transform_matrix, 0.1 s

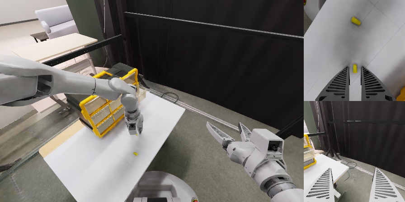R 345 -274 282, 93 -3 -36, -3 -100 0, 119. L 475 121 16, 7 0 -100, -7 100 -1, 34. Base. Camera 56 25 707, 71 0 -70, 0 -100 0
right matrix: 0.360 -0.031 0.932 0.345 -0.008 -0.999 -0.031 -0.274 0.933 0.004 -0.360 0.282; gripper: 0.119
left matrix: -0.995 -0.069 0.068 0.475 -0.070 0.998 -0.001 0.121 -0.068 -0.006 -0.998 0.016; gripper: 0.034
base: 0.000 0.000 0.000

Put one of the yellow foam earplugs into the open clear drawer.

left matrix: -0.995 -0.069 0.068 0.474 -0.069 0.998 0.000 0.122 -0.068 -0.004 -0.998 0.015; gripper: 0.000
base: 0.000 0.000 -0.001
